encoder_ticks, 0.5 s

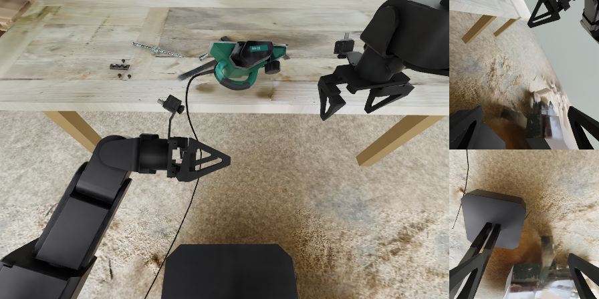R joints -82 49 94 -113 -90 -53 84, 494 -234 225, -10 -2 -99, 19 -98 0, 99. L joints 1 -22 -17 117 86 -4 -68, 395 37 208, 6 -97 -24, -54 -24 81, 99. Torso joints 40. Base. Camera 217 24 547, 50 0 -87, 0 -100 0
1120,2608,3113,762,1018,1445,3007,99,2063,1799,1851,3383,3024,2001,1273,99,40,0,0,2048

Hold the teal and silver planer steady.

1120,2608,3113,762,1018,1445,3008,99,2062,1800,1851,3383,3024,2001,1273,99,40,24,6,2048
